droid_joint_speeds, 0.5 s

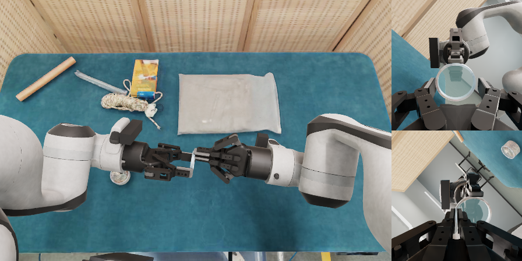R joints -56 2 62 -156 95 93 -67, 350 37 252, 1 100 0, -71 1 -70, 4. L joints 1 3 12 -157 -78 85 71, 326 64 232, 0 -100 0, -70 0 71, 63. Camera 164 23 869, 37 6 -93, 15 -99 0

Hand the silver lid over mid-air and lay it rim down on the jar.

[-0.01, -0.02, 0.00, 0.00, -0.01, -0.02, 0.00, 1.00, 0.00, 0.01, 0.00, 0.01, 0.00, 0.00, 0.00, 0.81]
